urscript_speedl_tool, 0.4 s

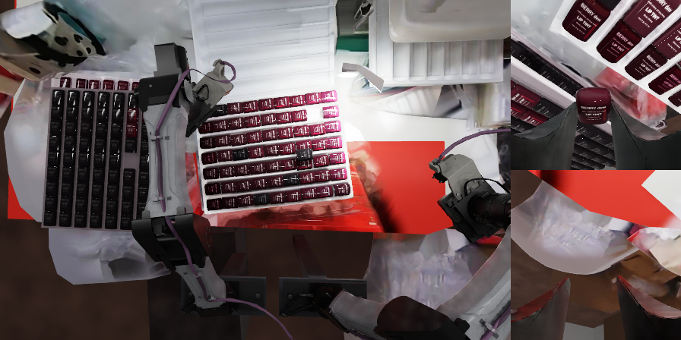R 402 695 -79, -1 100 -1, 79 2 61, 46. L -217 766 143, -2 100 6, 68 6 -73, 30. Camera 939, -6 100 4, 100 6 0

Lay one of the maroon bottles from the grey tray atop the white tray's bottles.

speedl(in_tool([0.000, 0.000, 0.000, 0.00, 0.00, 0.00]), a=5) # right
rq_move(121) # right
speedl(in_tool([0.084, 0.057, 0.000, -0.03, 0.00, 0.40]), a=5) # left
rq_move(183) # left
